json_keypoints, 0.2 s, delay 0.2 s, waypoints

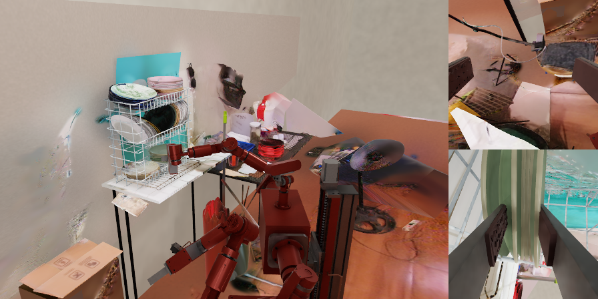R 637 -571 86, 31 -92 -25, 8 -23 97, 26. L 475 399 68, 75 -6 -66, -34 -89 -31, 94. Base. Head -60 15. Camera 249 1248 794, 3 -94 -34, -100 -4 0
{"right": {"points": [599.7, -460.4, 115.1, 634.8, -565.4, 63.5, 638.2, -576.1, 107.7]}, "left": {"points": [385.9, 406.0, 148.2, 456.1, 348.5, 51.0, 494.8, 449.9, 85.9]}, "base": [0.0, 0.0, 0.000], "head": [-1.042, 0.261]}

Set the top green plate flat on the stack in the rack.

{"right": {"points": [606.7, -465.7, 113.4, 641.0, -568.7, 58.1, 644.9, -580.6, 99.3]}, "left": {"points": [386.2, 405.6, 147.7, 456.1, 348.1, 50.6, 495.0, 449.4, 85.4]}, "base": [-0.4, -0.1, 0.000], "head": [-1.039, 0.261]}
